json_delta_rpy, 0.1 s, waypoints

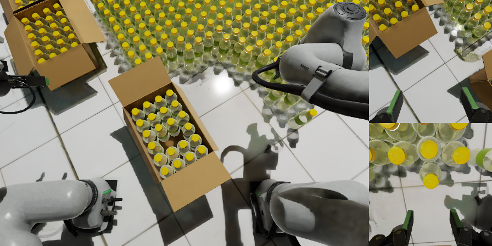R 428 -392 225, 0 1 -100, -87 -49 -1, 60. L 349 446 403, 48 1 -88, 1 -100 0, 91. Camera 59 -45 929, 28 4 -96, 1 -100 -4

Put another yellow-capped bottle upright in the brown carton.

{"right": {"position": {"x": 12.5, "y": -20.2, "z": -7.0}, "rotation": {"roll": -0.5, "pitch": 0.1, "yaw": -0.3}, "grip": 0.67}}
